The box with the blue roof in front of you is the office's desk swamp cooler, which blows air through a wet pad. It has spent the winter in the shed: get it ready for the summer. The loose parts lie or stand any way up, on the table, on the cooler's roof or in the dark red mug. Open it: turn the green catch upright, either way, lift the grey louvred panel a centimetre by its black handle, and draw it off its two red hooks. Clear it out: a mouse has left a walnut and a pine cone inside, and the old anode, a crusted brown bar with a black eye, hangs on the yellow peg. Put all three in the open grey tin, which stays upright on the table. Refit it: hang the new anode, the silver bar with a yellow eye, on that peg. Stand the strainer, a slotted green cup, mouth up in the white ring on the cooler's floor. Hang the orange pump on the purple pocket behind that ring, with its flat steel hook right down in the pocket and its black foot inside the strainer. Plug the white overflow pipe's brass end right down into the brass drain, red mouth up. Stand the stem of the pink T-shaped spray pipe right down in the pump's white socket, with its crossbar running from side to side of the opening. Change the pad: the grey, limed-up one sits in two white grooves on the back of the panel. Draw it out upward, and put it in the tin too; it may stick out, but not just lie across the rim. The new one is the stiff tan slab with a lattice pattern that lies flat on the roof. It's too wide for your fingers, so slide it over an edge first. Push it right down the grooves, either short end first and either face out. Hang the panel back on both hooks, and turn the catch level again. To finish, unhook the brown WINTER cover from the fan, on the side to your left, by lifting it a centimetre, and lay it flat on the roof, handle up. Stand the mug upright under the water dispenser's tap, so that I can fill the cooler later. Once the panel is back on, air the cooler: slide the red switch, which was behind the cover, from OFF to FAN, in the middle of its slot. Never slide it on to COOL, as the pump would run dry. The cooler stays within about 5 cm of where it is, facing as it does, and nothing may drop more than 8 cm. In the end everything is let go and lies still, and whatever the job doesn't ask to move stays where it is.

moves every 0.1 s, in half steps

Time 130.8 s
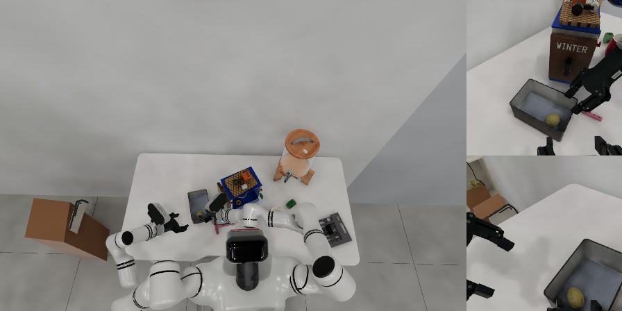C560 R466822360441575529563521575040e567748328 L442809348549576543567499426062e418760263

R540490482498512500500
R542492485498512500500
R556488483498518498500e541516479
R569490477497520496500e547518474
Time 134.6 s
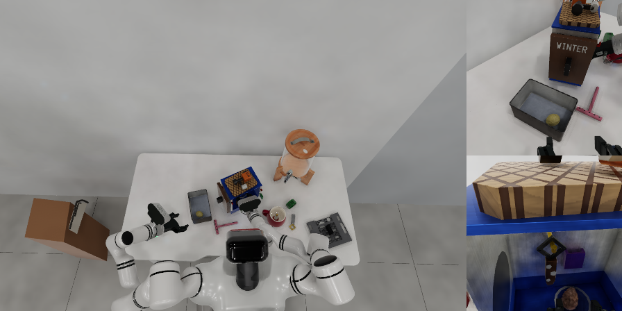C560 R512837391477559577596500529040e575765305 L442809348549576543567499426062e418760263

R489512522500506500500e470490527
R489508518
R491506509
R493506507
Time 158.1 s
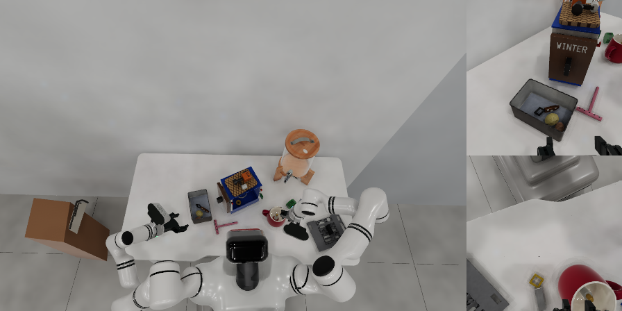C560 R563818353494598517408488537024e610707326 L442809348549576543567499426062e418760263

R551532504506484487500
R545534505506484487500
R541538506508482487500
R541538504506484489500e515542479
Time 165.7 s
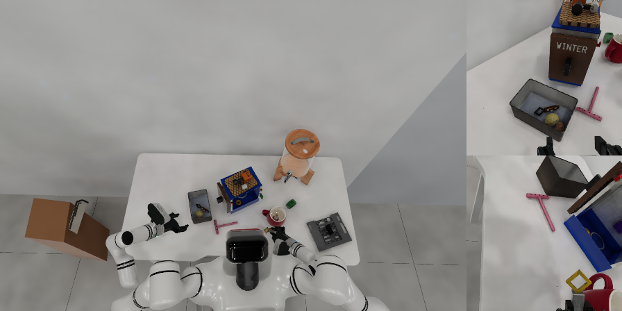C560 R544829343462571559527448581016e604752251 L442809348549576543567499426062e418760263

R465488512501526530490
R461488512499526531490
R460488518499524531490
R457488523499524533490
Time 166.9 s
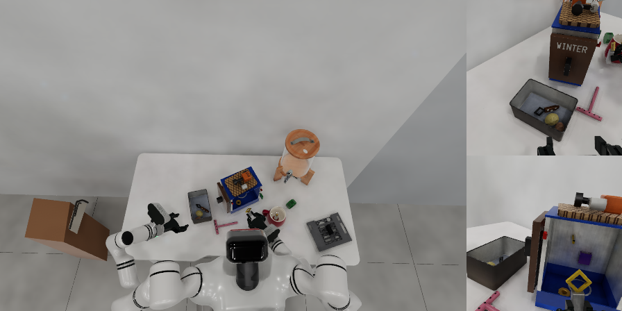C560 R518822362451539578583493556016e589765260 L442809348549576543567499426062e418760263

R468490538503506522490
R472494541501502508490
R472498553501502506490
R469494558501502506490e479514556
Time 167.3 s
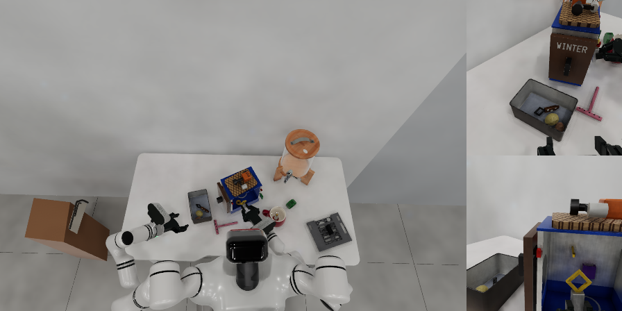C560 R512822371450534579584499554016e586768270 L442809348549576543567499426062e418760263

R475496547501502504490
R480496538
R485498531
R488498526
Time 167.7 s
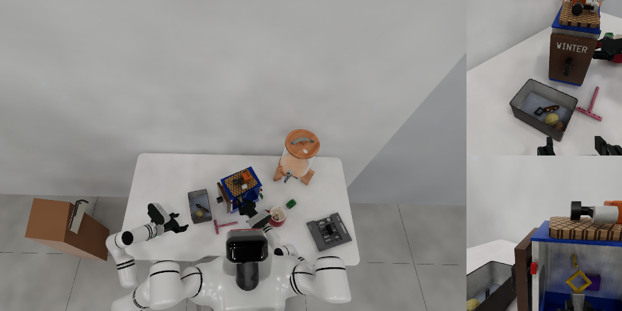C560 R508821379450533580585500553016e582770277 L442809348549576543567499426062e418760263

R491498520
R493498517
R494500515
R494500515
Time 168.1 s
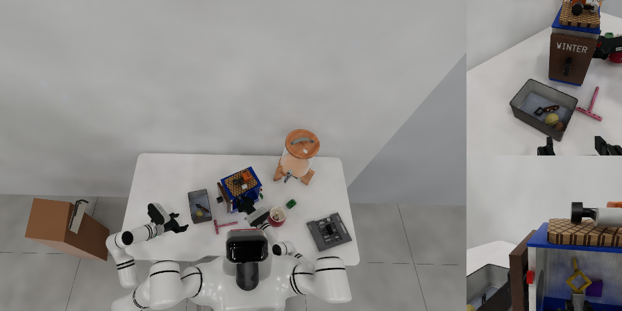C560 R506821382450533580585500553016e581770280 L442809348549576543567499426062e418760263

R494500515e501498522
R494500513e501498522
R497500509
R500500502
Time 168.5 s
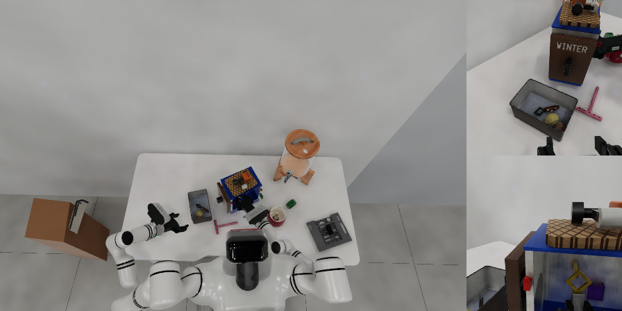C560 R505821384450533580585500553016e581770283 L442809348549576543567499426062e418760263

hold
hold
R494498515
R486498529502500500490
R487498522
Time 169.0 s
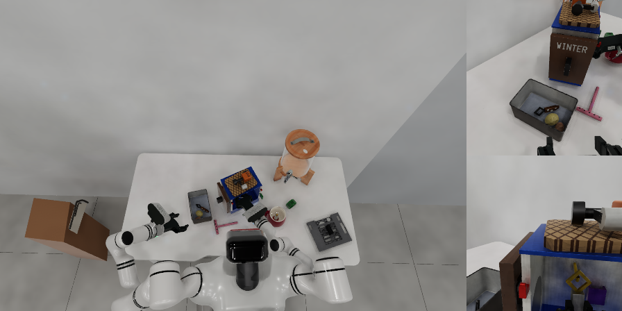C560 R504821387450533580585500553016e579770286 L442809348549576543567499426062e418760263

R489498520
R491500522e499496531
R491496522e499494533
R492498515
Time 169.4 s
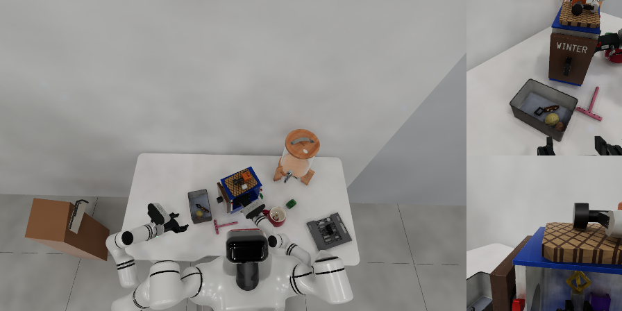C560 R502821390450533580585500553016e578769291 L442809348549576543567499426062e418760263

R496504511
R495508509
R493510509
R493510509
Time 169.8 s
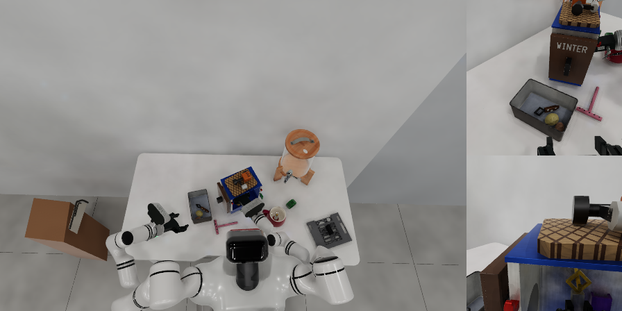C560 R501823392450533580585500553016e578769294 L442809348549576543567499426062e418760263

R495506505
Re504496512
Re506496509
hold
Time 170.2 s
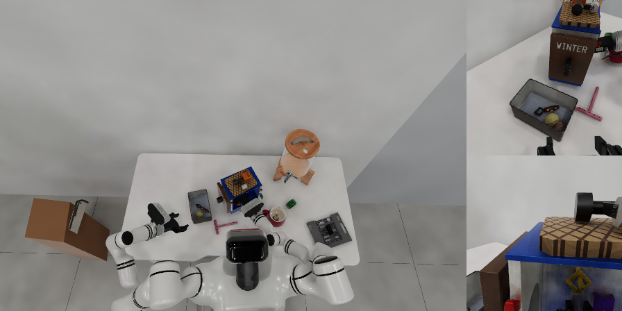C560 R501824393450533580585500553016e577768297 L442809348549576543567499426062e418760263

hold
hold
hold
hold
R502500500500500500514
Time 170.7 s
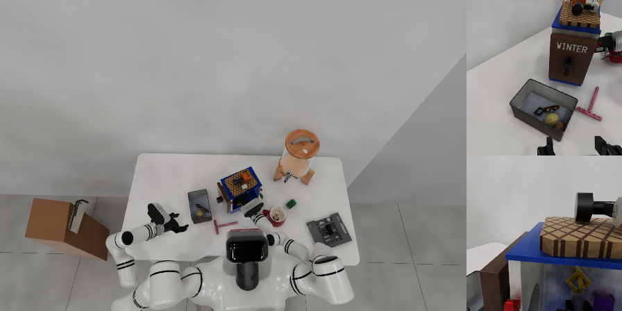C560 R501824393450533580585500553016e578768297 L442809348549576543567499426062e418760263

R502500500500498500511
R500500500500498500509
hold
hold
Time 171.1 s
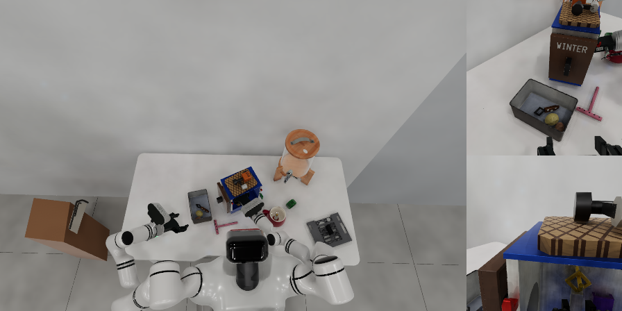C560 R501824393449533580584500554025e578768297 L442809348549576543567499426062e418760263

hold
hold
hold
R514490475
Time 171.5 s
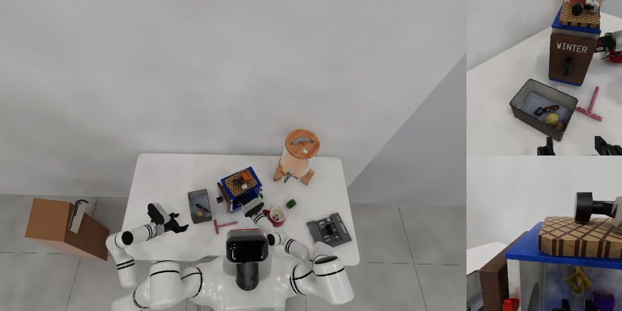C560 R501823392449532580584499554025e579768296 L442809348549576543567499426062e418760263

R531482453
R532490460
R534496456
R531492442
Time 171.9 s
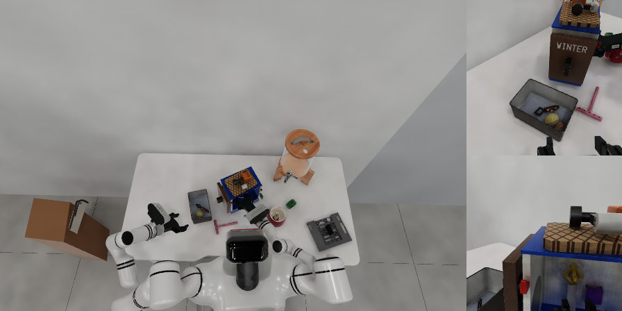C560 R507820383449532580584499554025e585768286 L442809348549576543567499426062e418760263

R538494433
R527496455
R534490462493504505500e532488462
R544480457487506510500e538482445
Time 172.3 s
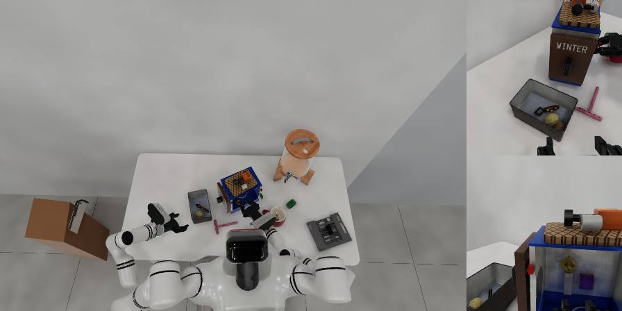C560 R513817373449533579585503553025e592766276 L442809348549576543567499426062e418760263

R546484456485506508500
R541484479478510514500
R531470503477512522500e536482498
R525480506478512518500e577470563
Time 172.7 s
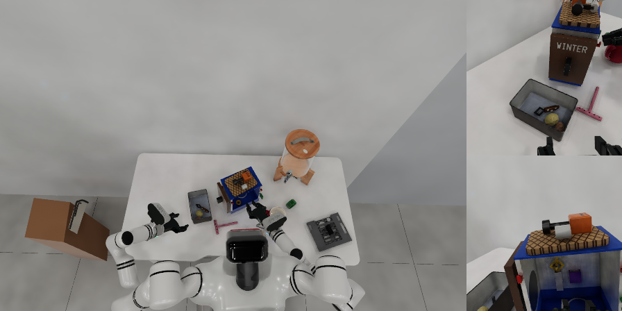C560 R520813370450538578587517547025e596763268 L442809348549576543567499426062e418760263

R533496503473510510500e588458585
R537488504469514519500
R536476508471514521500
R533476507473514521500
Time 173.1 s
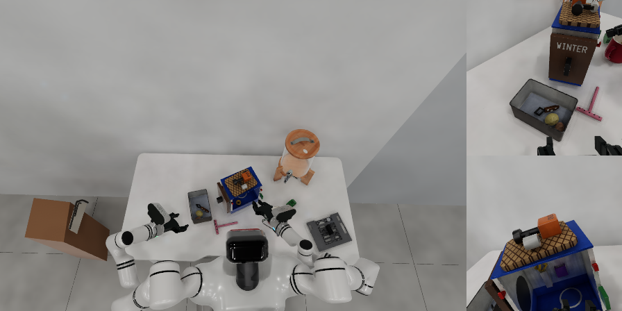C560 R527811371452548574587537532025e610755282 L442809348549576543567499426062e418760263

R533478507473516521500
R534480509473518521500
R534482509475520518500
R532484507477520518500
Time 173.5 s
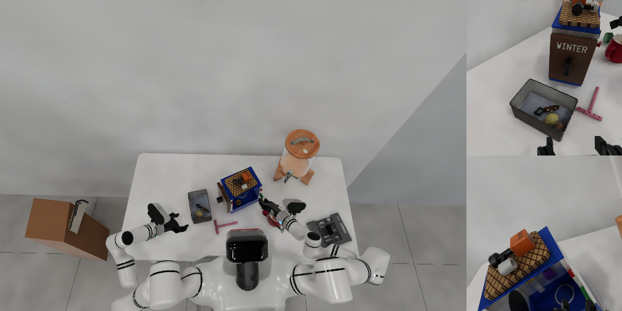C560 R534807372455555570583554511025e617746288 L442809348549576543567499426062e418760263

R532486507475522520500
R533488507475522520500
R529488505477522520500e521454531
R529490505478522518500e519452533
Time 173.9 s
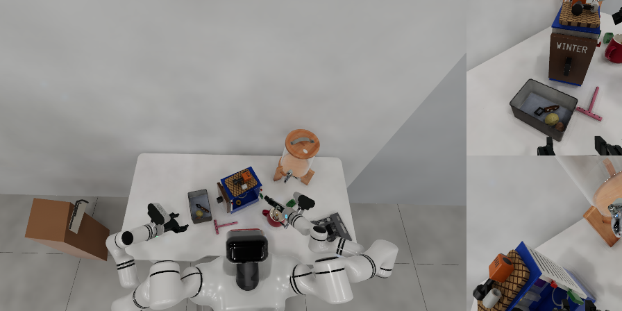C560 R541806373458561567573566486025e621739293 L442809348549576543567499426062e418760263

R517494503489510508500
R514496502489510510500
R514496500486516512500
R517494503487516510500e508468523
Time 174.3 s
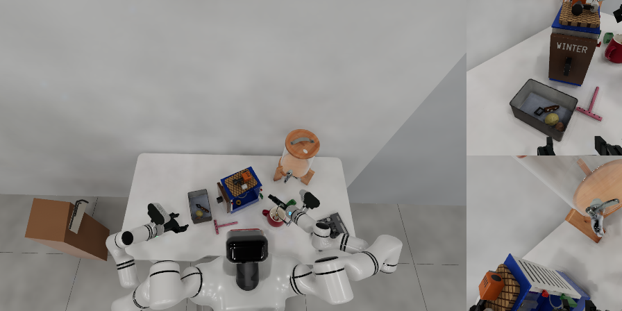C560 R545805374460564565566570471025e623734296 L442809348549576543567499426062e418760263

R507494503495506507500e506470523
R511498502495506505500
R512500500491510507500
R514500500489514510500
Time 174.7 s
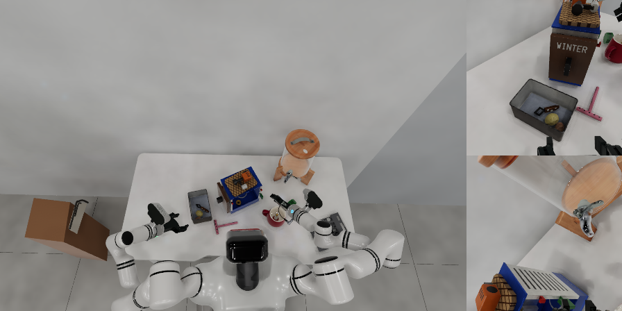C560 R547805374461566564559572463025e624730298 L442809348549576543567499426062e418760263

R512498502489512510500e503470518
R506498499495506505500e503476516
hold
hold
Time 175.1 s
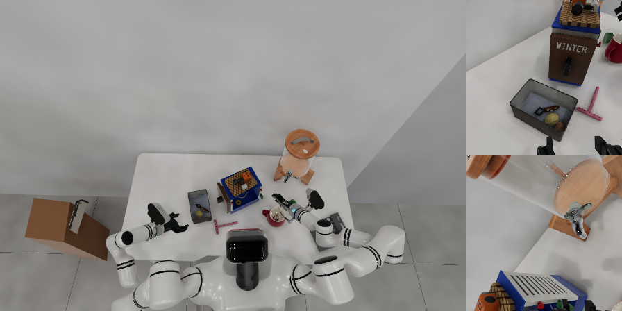C560 R548805374461567564555572458025e624726301 L442809348549576543567499426062e418760263

hold
R510500500491510507500
R520502501482522517500
R527504502480526517500
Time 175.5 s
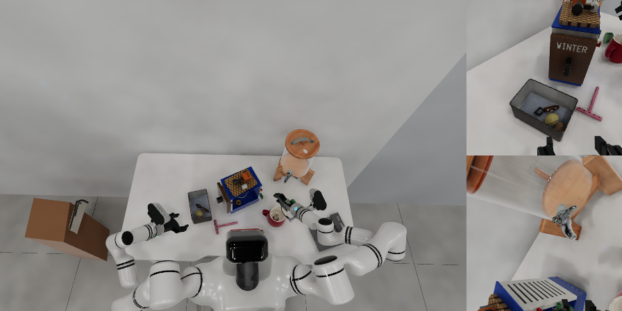C560 R551805374462569562543572446025e624722303 L442809348549576543567499426062e418760263

R529508502482526517500
R527508504482524517500
R527510502482526517500e496460523
R527508504484526517500
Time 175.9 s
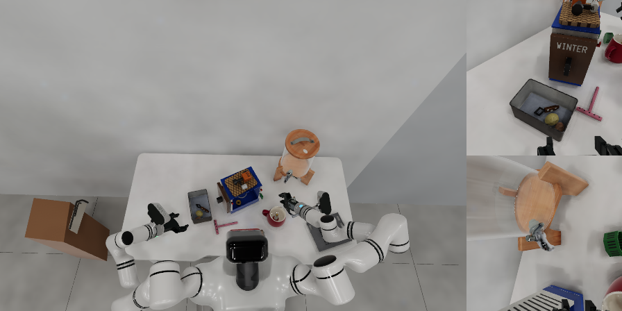C560 R556807374465572560521568430025e624715307 L442809348549576543567499426062e418760263

R524510500484526517500
R526514500480528517500e495472517
R524514500482526517500e491470520
R525512502484526517500
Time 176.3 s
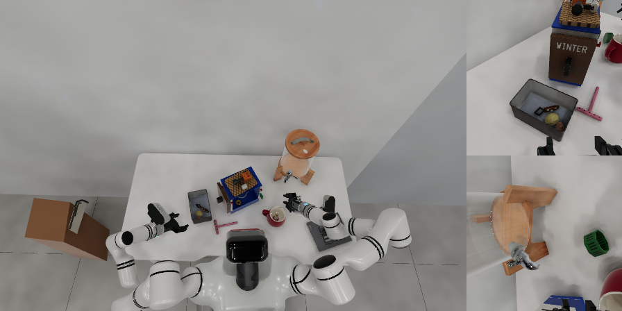C560 R561810374467575557496559420025e623710309 L442809348549576543567499426062e418760263

R524518498484526517500
R526520500482528517500
R526520498482528517500e492486513
R524518500484528517500
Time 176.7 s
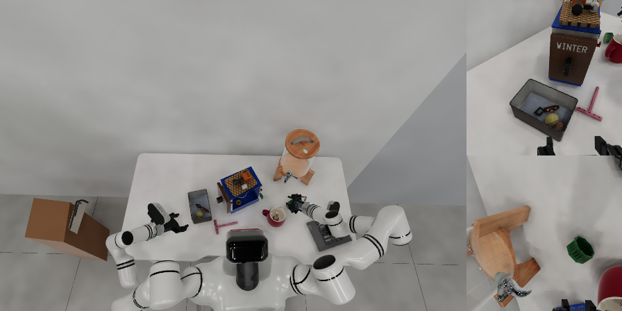C560 R566814374468578554471547416025e622708311 L442809348549576543567499426062e418760263

R522520499484528517500
R524524498482530517500
R522526497482528517500
R520526497482528517500
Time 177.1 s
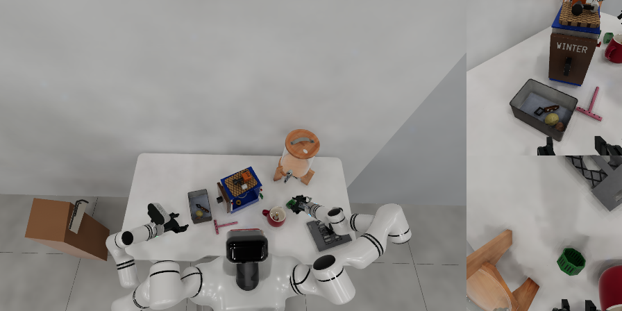C560 R571818374470580551447531421025e621708312 L442809348549576543567499426062e418760263

R520528497483528519500
R520528497482528517500
R522532497480530517500
R520532497482526517500
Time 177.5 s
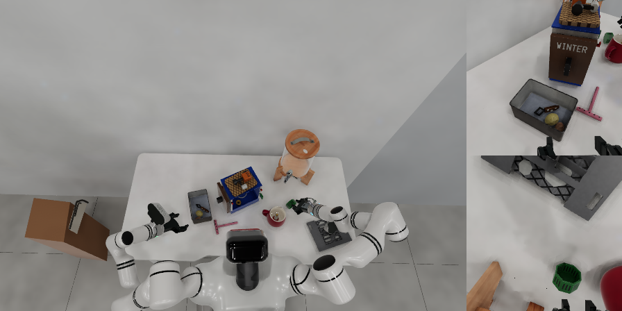C560 R575824373470583547428513432025e620709314 L442809348549576543567499426062e418760263

R520528497484524515500
R513520494489516510500
R502518500495508505500
R497520505496506503500
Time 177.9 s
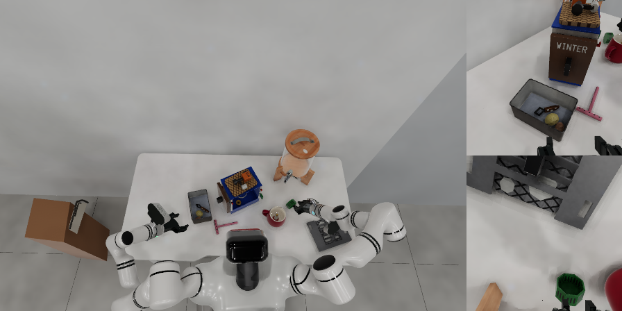C560 R578828373470584545421504439025e620712314 L442809348549576543567499426062e418760263

R497520505496504503500
R497516505496504503500
R499514504
R496514503496502503500
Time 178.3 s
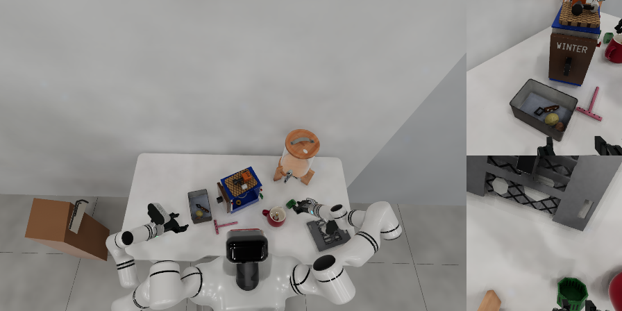C560 R577831374470584544419501441025e618714316 L442809348549576543567499426062e418760263

R496516503
R498512502498502502500
R498506500
hold
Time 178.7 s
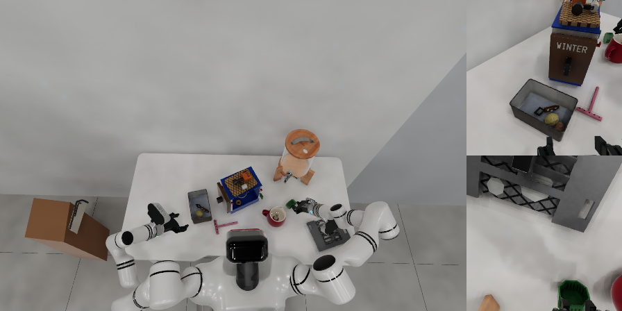C560 R577833375469585544419500442025e618716317 L442809348549576543567499426062e418760263

hold
hold
R500500498500500500537
R500500500500500500537
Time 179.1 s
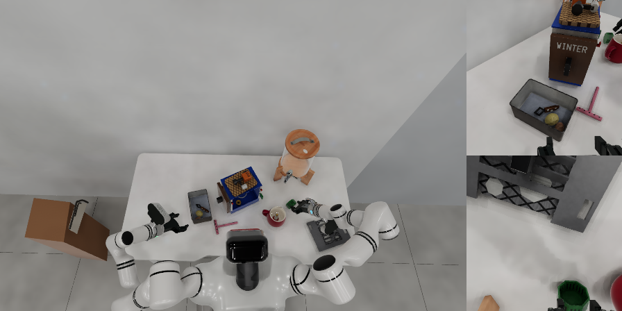C560 R577833375469585543418500442047e618716317 L442809348549576543567499426062e418760263

R500500500500500500525
R500500500500500500506
hold
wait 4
R493514507
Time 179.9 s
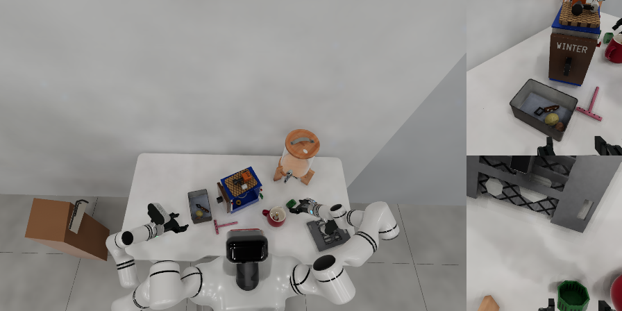C560 R577834375469585544418500442062e617716317 L442809348549576543567499426062e418760263

R488526514
R484528513
R487522510
R491518507
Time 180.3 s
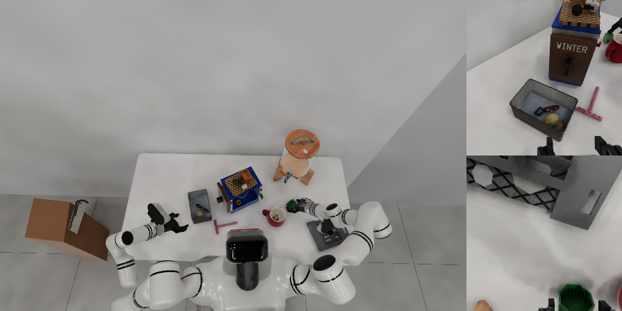C560 R575838377469584544418500442062e615721319 L442809348549576543567499426062e418760263

R493514507
R495514505
R495514505
R495514505
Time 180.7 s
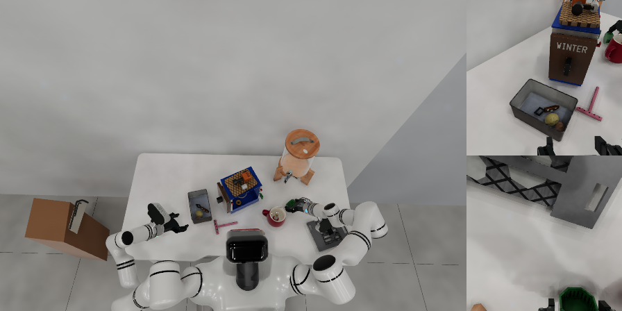C560 R574841379469585544418500442062e613724320 L442809348549576543567499426062e418760263

R493512505
R496508503
hold
hold
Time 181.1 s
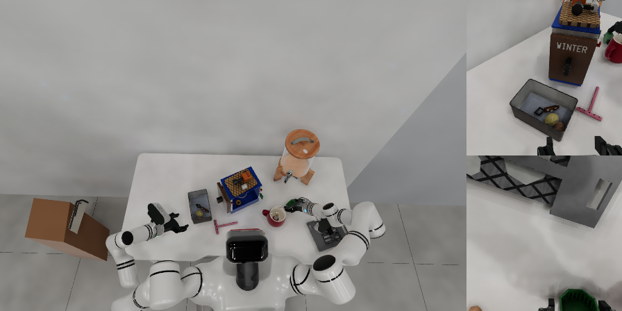C560 R573842379469584544418500442062e612725320 L442809348549576543567499426062e418760263

hold
hold
R500500500500500500460
R500500500500500500460
R500500500500500500460
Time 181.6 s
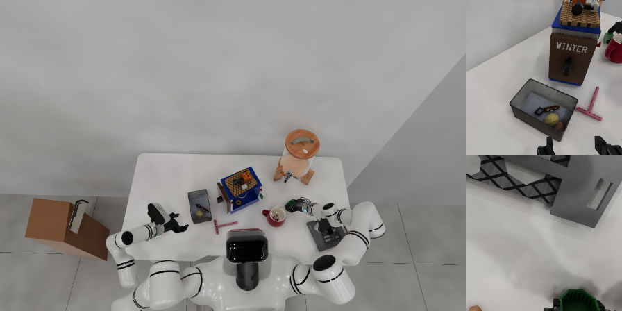C560 R573842379469584544418500442048e612725320 L442809348549576543567499426062e418760263

R500500500500502500460
R500500500500502500460
R498500500500500500460
hold
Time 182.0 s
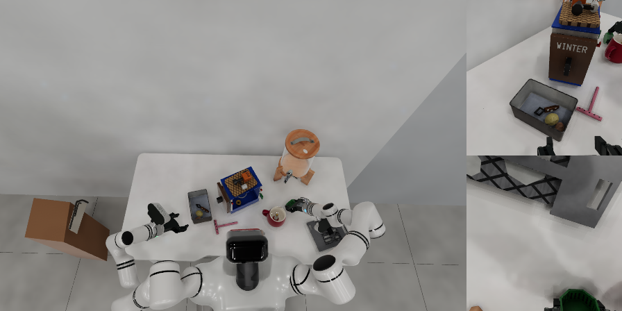C560 R573842379469584544418500443048e613724320 L442809348549576543567499426062e418760263

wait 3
R498470500504496497490
R498438500507492495490
R499436508516482487490
R500452512522476482490
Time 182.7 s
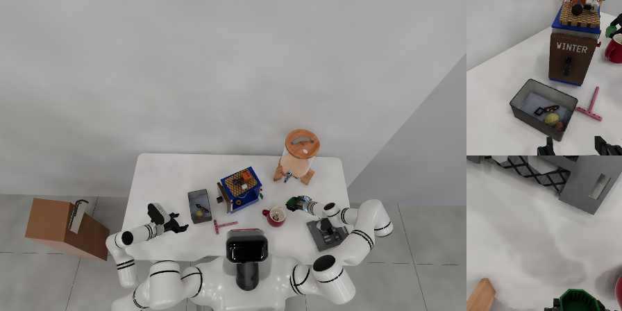C560 R572833380470583547425509435048e615718319 L442809348549576543567499426062e418760263

R493462509523474482490
R495464507523476482490
R492466503523476482490
R490466502523474482490
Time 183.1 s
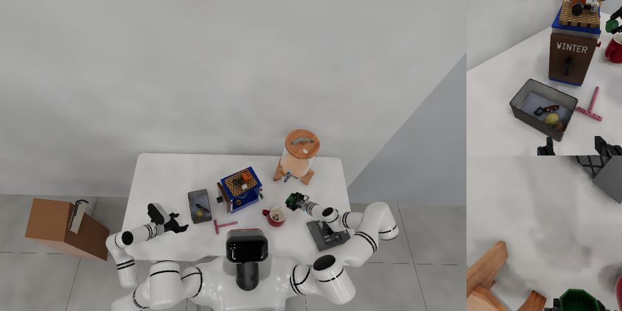C560 R570826380470578555441530425048e618716316 L442809348549576543567499426062e418760263

R490468500522474482490
R490468500521474480490
R488470498521474478490
R485474496521476478490
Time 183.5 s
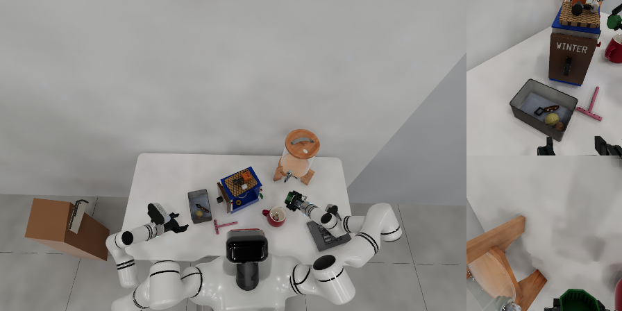C560 R567820380470574561462549422048e619715315 L442809348549576543567499426062e418760263

R483474497521476478490e511512480
R483474497521474478490e514516475
R483478493518478483490
R481480493519476479490
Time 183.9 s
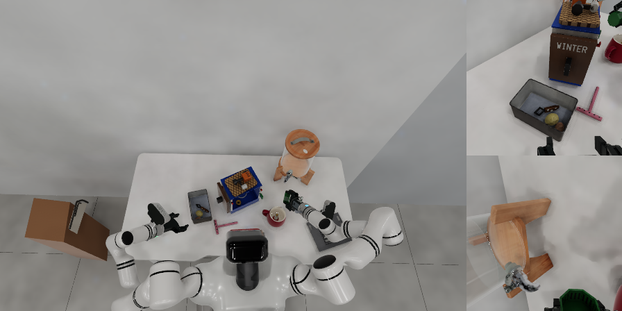C560 R563815379470569565486564425048e621717312 L442809348549576543567499426062e418760263

R478482491519476477490
R476482492519474477490e507520483
R476482492519474477490e510526474
R480486489517480481490
